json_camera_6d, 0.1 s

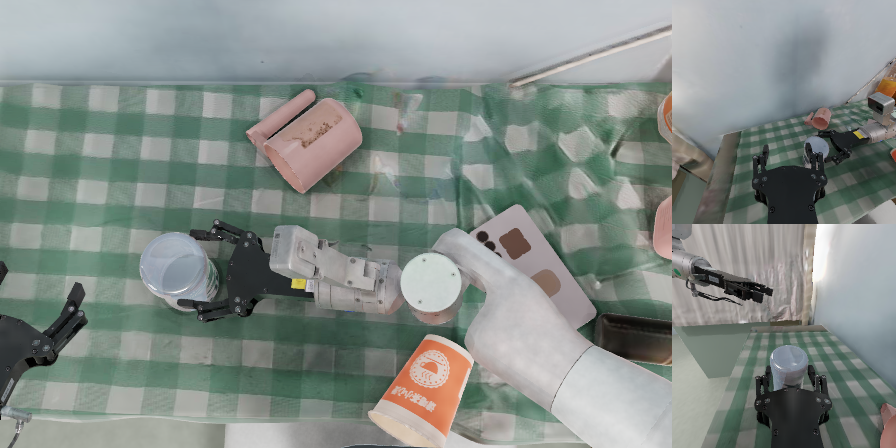R -149 50 858, -98 -7 19, 12 -96 25, 69. L -280 60 734, 26 -81 52, 96 27 -6, 70. Camera 928, 0 -26 -97
{"right": {"position": [-0.149, 0.050, 0.858], "rotation": [-0.164, -0.272, -0.948, 0.120, -0.960, 0.255], "gripper": 0.069}, "left": {"position": [-0.280, 0.060, 0.734], "rotation": [0.093, -0.516, -0.851, 0.962, 0.268, -0.057], "gripper": 0.070}}

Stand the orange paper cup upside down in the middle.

{"right": {"position": [-0.132, 0.047, 0.837], "rotation": [-0.172, -0.278, -0.945, 0.122, -0.958, 0.260], "gripper": 0.070}, "left": {"position": [-0.280, 0.060, 0.734], "rotation": [0.093, -0.516, -0.851, 0.962, 0.268, -0.057], "gripper": 0.070}}
